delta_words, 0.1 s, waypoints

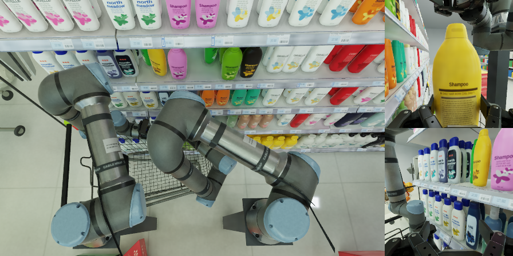R -90 980 423, -72 11 69, 69 0 72, 88. L -109 1178 413, 98 0 -19, -19 0 -98, 76. Camera 948, -1 93 37, 100 1 0

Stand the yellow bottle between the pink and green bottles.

R right 30 down 70 near 50 tipaway 1 ccw 1 tipleft 1 open 1 L near 1 tipaway 0 close 40
